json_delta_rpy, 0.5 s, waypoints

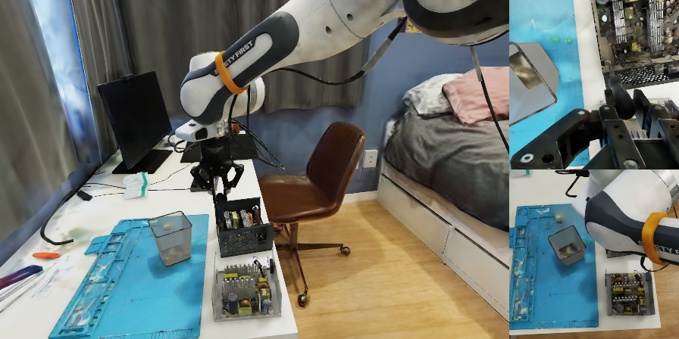R 633 264 173, -4 0 -100, -40 -92 1, 20. Camera -1 456 535, 83 -38 -40, -43 -90 -2

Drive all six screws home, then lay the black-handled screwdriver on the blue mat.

{"arm": {"position": {"x": -2.7, "y": 0.9, "z": 0.6}, "rotation": {"roll": 0.3, "pitch": -0.1, "yaw": -0.7}, "grip": 0.00}}
